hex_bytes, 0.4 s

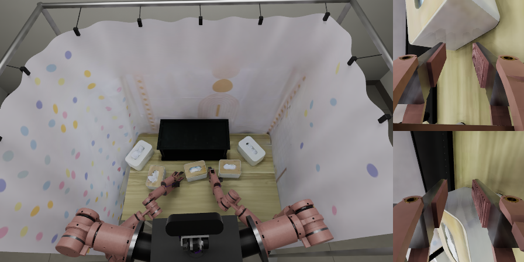R 69 1341 486, -16 61 78, -2 79 -62, 28. L -115 1356 461, 46 64 61, -2 70 -71, 31. Camera 1402, -1 86 50, 100 1 0

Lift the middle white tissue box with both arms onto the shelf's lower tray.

7A8834833800800800A3286281388381F7CA81A9FA
